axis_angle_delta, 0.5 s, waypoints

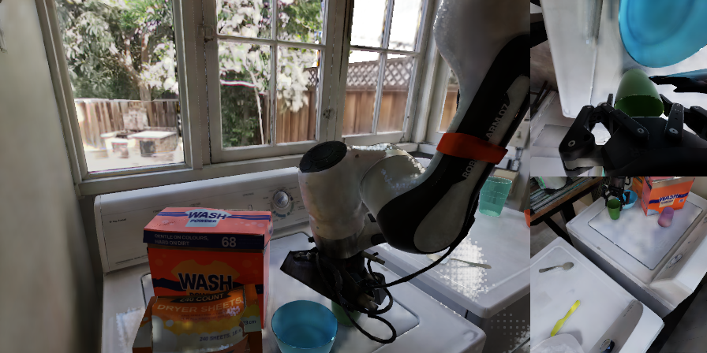R 412 90 62, 15 -37 -92, 93 38 0, 76. Camera 34 437 465, 88 -36 -30, -38 -93 1

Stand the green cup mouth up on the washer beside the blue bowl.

position: -0.2 0.0 0.0; rotation: 0.77 0.63 -0.10 0.2; gripper: 8.5
